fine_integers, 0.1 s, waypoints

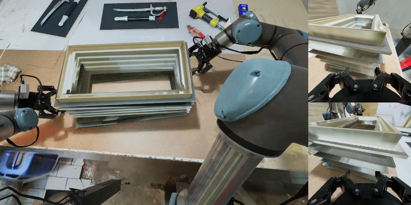R 654 -214 96, -25 69 -68, 94 34 0, 88. L 444 345 102, 25 -69 -68, -94 -34 0, 88. Camera 199 -75 735, 38 3 -93, 4 -100 -2
65420,-21391,9616,-13758,-19647,-6045,8760,44378,34546,10247,20659,-14458,8978,8760

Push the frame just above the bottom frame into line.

57448,-24348,7450,-16597,-17953,-7170,8760,52479,37132,7555,18194,-16702,7890,8760
